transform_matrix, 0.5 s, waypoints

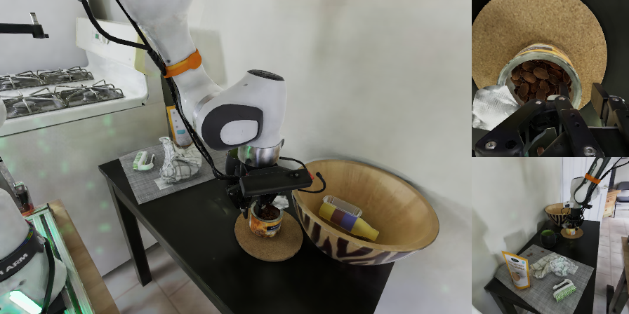R 453 -170 68, 0 0 -100, -87 49 0, 30. Camera 108 -441 503, 61 60 -53, 72 -69 4
matrix: -0.489 -0.872 0.004 0.453 -0.872 0.489 -0.001 -0.170 -0.001 -0.004 -1.000 0.068; gripper: 0.030

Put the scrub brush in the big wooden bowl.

matrix: -0.504 -0.864 0.000 0.449 -0.864 0.504 -0.002 -0.124 0.002 -0.001 -1.000 0.121
